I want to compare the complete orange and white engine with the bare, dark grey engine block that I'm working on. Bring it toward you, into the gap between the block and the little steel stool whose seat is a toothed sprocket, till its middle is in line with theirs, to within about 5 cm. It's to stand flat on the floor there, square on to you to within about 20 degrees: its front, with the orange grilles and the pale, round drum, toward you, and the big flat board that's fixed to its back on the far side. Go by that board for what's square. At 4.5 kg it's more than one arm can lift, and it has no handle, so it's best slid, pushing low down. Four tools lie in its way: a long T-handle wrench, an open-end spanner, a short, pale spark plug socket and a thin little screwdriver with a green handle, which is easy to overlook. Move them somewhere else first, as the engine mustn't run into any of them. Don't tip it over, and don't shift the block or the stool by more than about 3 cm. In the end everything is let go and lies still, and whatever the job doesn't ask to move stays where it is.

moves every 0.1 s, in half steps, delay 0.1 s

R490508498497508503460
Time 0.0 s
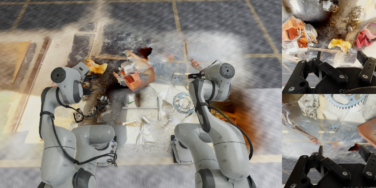C563 R591713386499587549400499501087e576672236 L411712386501586551400503497087e426673234

R482516495496518504460
R468526492491528506461
R463530491491534508471
R461530491491534508481
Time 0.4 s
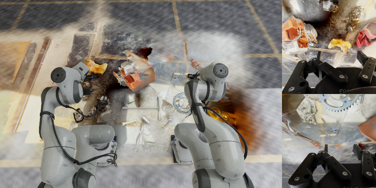C563 R586717385503589545401495516060e573672236 L411712386501586551400503497087e426673234

R461530491491534508491
R461530491490536507500
R461530491490536507500
R462530492491534508500
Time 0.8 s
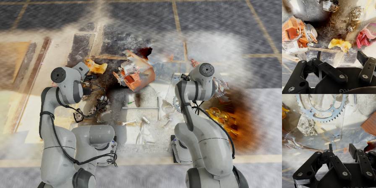C563 R578723382508592537410491542045e567671238 L411712386501586551400503497087e426673234

R461530491490534510500
R462530490490534510500
R462530492490536507500
R465530492491536508500
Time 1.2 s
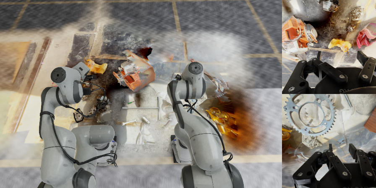C563 R570730380510595529424489564045e562669241 L411712386501586551400503497087e426673234

R465532492491534508500
R466530494490534510500
R466530494490534510500
R466530494490534510500
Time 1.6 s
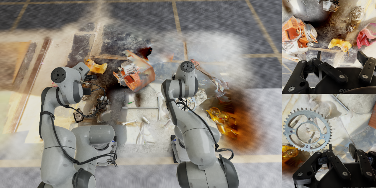C563 R563736378510598520444489582045e558666245 L411712386501586551400503497087e426673234

R468532492491534508500
R468534492490534507500
R469534494490536507500
R472532497490536510500
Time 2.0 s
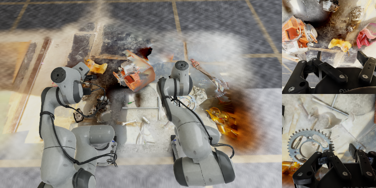C563 R557743376507599511468492594045e555663250 L411712386501586551400503497087e426673234

R470532495490534510500
R472532494490534510500
R472534494491534508500
R466544494494522506500
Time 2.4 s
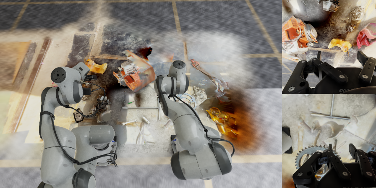C563 R551750375502600502494498600045e552660256 L411712386501586551400503497087e426673234

R460556494497510503500
R465554492500506500500e493496513
R468554492e493496513
R466556494
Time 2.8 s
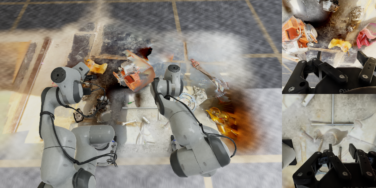C563 R544760373500600500502500600045e551658260 L411712386501586551400503497087e426673234

R463566494
R477544497
R479542498
R476552495
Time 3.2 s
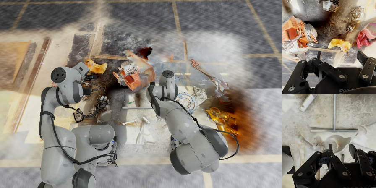C563 R538771372500600500503500600045e551656265 L411712386501586551400503497087e426673234

R468572492
R482546498
R483540500
R484544498
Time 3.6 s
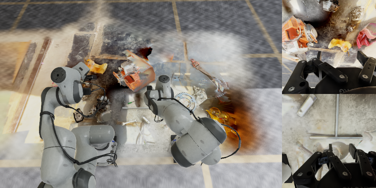C563 R534781371500600500503500600045e551652273 L411712386501586551400503497087e426673234

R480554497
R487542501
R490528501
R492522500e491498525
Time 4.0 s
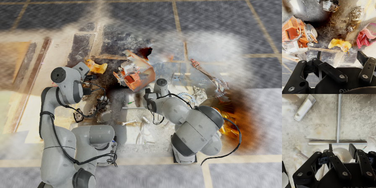C563 R531790370500600500503500600045e551650283 L411712386501586551400503497087e426673234

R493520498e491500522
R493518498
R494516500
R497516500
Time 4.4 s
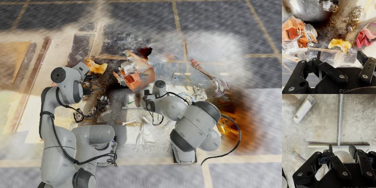C563 R529794370500600500503500600045e550649288 L411712386501586551400503497087e426673234

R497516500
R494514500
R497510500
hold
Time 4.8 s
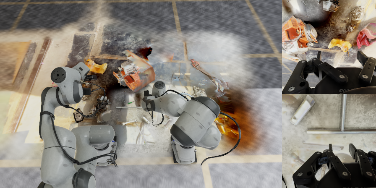C563 R529797370500600500503500600045e551649292 L411712386501586551400503497087e426673234

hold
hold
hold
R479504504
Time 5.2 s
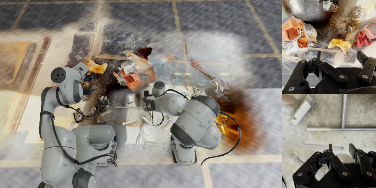C563 R528797370500600500503500600045e551648294 L411712386501586551400503497087e426673234

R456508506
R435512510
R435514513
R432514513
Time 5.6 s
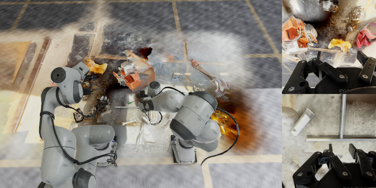C563 R519799371500600500503500600045e549649298 L411712386501586551400503497087e426673234

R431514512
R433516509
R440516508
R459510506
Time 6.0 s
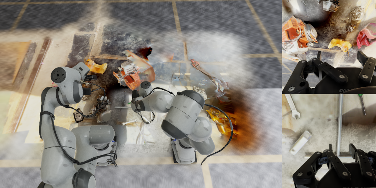C563 R505801373500600501503499600045e541653301 L411712386501586551400503497087e426673234

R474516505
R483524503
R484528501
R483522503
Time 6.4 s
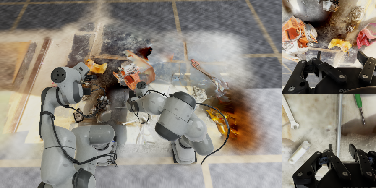C563 R499805374500600500503500600045e534657301 L411712386501586551400503497087e426673234

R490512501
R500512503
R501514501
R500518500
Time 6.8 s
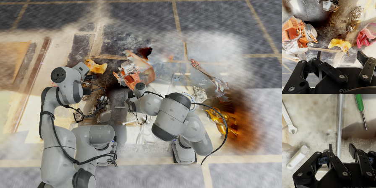C563 R498807375500600500503500600045e530659301 L411712386501586551400503497087e426673234

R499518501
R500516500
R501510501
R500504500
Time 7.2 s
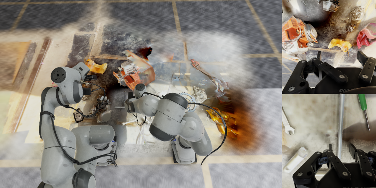C563 R498810375500600500503500600045e528661301 L411712386501586551400503497087e426673234

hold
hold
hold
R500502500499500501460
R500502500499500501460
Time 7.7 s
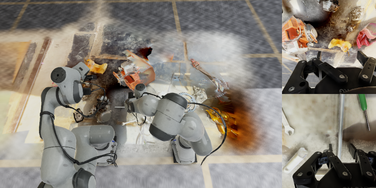C563 R498811375500600500503500600044e528661302 L411712386501586551400503497087e426673234

R500500500500500500460
R499500501500500500467
R500500500500500500477
R501500501500500500487
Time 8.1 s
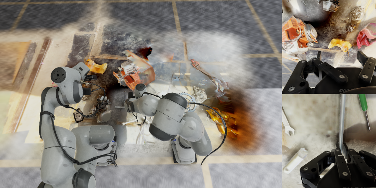C563 R498811374500600500503500600012e528661302 L411712386501586551400503497087e426673234

R504478501500500500489
R507456502500500500489
R523428483500498500489
R536418471499494501490
